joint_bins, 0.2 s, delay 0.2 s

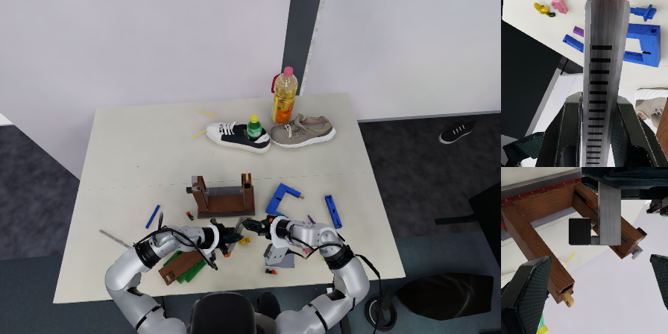R joints -63 -74 24 -9 -4 -48 60, 281 -68 248, 39 64 -66, -20 76 61, 67. L joints -82 62 -59 -13 62 -51 -6, 267 -21 183, 18 -77 -62, 79 48 -37, 16. Camera 36 -40 1035, 47 -3 -88, -5 -100 1

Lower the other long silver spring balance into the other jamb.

128 131 130 128 123 130 127 199 128 128 128 128 128 128 128 0
